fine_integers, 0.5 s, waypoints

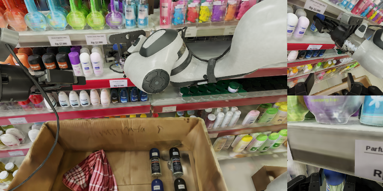R 513 34 450, 91 35 -23, 36 -93 -1, 41. L 234 119 503, 56 -66 -50, -37 -74 57, 68. Camera -120 -45 792, 72 -3 -69, -4 -100 0
51290,3399,45044,-22615,-4153,-17806,4129,23420,11920,50342,22314,-1738,9063,6768

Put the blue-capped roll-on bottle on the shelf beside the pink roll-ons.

51244,3881,44547,-22859,-4354,-17506,147,23386,11890,50259,22306,-1754,9019,6713
